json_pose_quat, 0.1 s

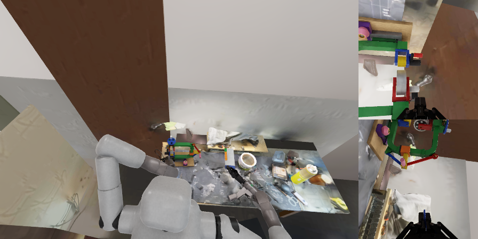R 368 -342 204, 75 66 -6, -4 13 99, 2. L 391 61 220, 64 20 -74, -26 96 3, 0. Camera -102 -39 1193, 65 4 -76, 8 -100 2
{"right": {"position": [0.368, -0.342, 0.204], "rotation": [0.321, 0.260, 0.680, 0.606], "gripper": 0.002}, "left": {"position": [0.391, 0.061, 0.220], "rotation": [0.356, -0.119, 0.925, 0.060], "gripper": 0.000}}

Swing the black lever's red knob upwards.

{"right": {"position": [0.364, -0.327, 0.206], "rotation": [0.326, 0.254, 0.680, 0.605], "gripper": 0.000}}
